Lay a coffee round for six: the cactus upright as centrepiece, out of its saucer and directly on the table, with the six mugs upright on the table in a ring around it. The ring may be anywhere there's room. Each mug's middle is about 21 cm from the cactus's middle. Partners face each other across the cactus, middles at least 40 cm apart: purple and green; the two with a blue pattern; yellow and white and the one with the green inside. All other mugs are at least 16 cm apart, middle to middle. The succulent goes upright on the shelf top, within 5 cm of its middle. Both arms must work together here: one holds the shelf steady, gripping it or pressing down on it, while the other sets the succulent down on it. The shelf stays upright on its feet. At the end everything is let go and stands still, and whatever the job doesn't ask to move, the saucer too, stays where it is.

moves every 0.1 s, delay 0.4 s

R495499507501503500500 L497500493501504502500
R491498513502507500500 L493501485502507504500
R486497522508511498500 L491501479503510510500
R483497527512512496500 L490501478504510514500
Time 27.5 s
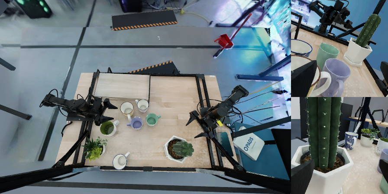C566 R568687275414509449449486585080 L454685304599504485488461409080

R481496530515512495492 L489501478504510515500
R481496528515511494492 L489502476504511516500
R481496528516510494491 L489502477504510516500
R481497529517509493495 L489502477504509517500
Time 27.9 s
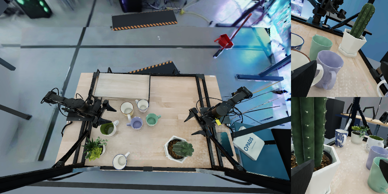C566 R563686283408515463460479589080 L451686297595517473481463409080

R481497529518507492493 L488501476504508517500
R481497529518506491495 L488501476504507517500
R481497529517504491493 L488501474504506517500
R481497530517503490495 L488501475505505518500
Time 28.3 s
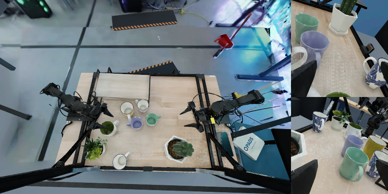C566 R556684295406529481471462588070 L446686287584539462476464410080

R481495529517501490493 L487501473506504518500
R481496529517499489495 L486501473508502518500
R481497530517497488493 L485502471510501517500
R481497530517496487495 L485502471511500516500
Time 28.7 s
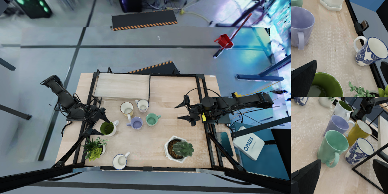C566 R548685307411546496469447579062 L441687277568560459477464410080

R480496531515495487493 L486501470513499513500
R480496530514493487495 L485501470514499512500
R480496530513491487495 L485501470516499509500
R480496530513490487500 L485501470518500507500
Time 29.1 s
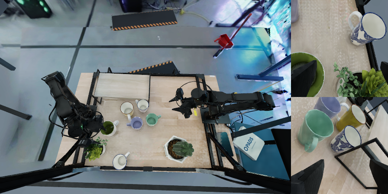C566 R540683319420560506457436564054 L435688266550580468483472405080

R488498518507494493500 L491500482511500504500
R488498519506493493500 L492500484508501502500
R484497524508490490500 L491501479508501502500
R488497519507492492500 L492500483506501501500
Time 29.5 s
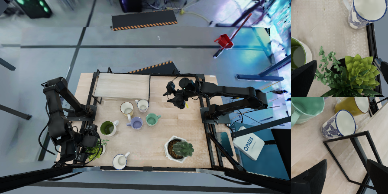C566 R532682332431572509439435546048 L429689254539591488486493401080

R487497518505491492500 L497500494
R484497523505488490500
R488496519505491493500
R490498516504492495500
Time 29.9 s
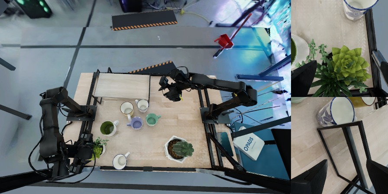C566 R527681340438578509428439533047 L426689247536593497486502401080

R488498517503491494500
R488497518503490494500
R492498512502493495500
R493500509501496497500
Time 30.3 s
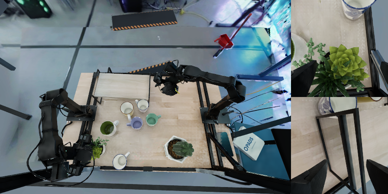C566 R522680347445583506419445521047 L426689247536593497486502401080

R494499508501498498500
R495499508501498499500
R495499506
R496499505
